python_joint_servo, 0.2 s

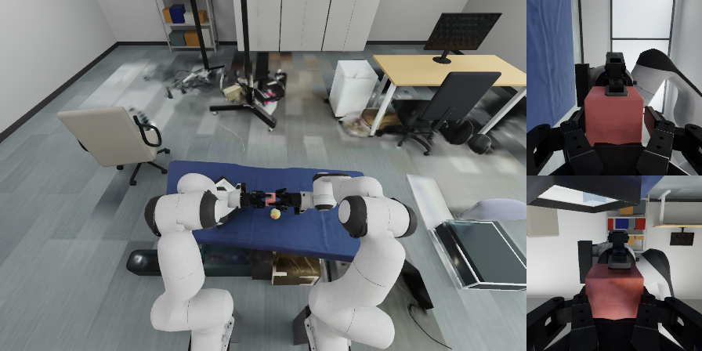R joints -24 29 25 -125 83 100 -17, 512 -2 219, 1 100 0, -100 1 0, 39. L joints 5 27 -4 -125 -88 90 17, 508 0 220, -1 -100 2, 0 2 100, 63. Camera -94 12 1149, 64 2 -77, 3 -100 -1
right.servo_j([-0.418, 0.510, 0.431, -2.188, 1.447, 1.738, -0.290])
right.gripper.move(0.039)
left.servo_j([0.087, 0.479, -0.077, -2.185, -1.540, 1.572, 0.302])
left.gripper.move(0.063)

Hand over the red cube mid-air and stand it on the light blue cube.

right.servo_j([-0.418, 0.509, 0.430, -2.189, 1.444, 1.739, -0.290])
right.gripper.move(0.000)
left.servo_j([0.080, 0.468, -0.080, -2.191, -1.547, 1.599, 0.300])
left.gripper.move(0.022)
